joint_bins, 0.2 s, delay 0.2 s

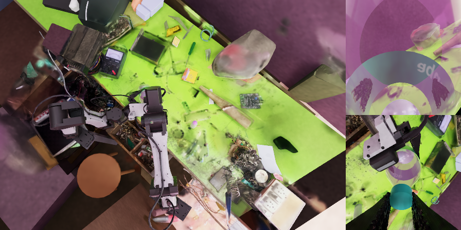R joints 42 113 127 -76 -7 -90, 324 16 564, 25 40 -88, 66 59 46, 29. L joints -44 105 27 77 -29 29, 362 78 441, 97 -26 -3, -24 -84 -48, 81. Camera 198 -189 1506, 15 11 -98, 58 -82 0

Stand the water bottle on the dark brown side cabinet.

129 128 124 132 128 129 0 127 128 128 128 127 128 110
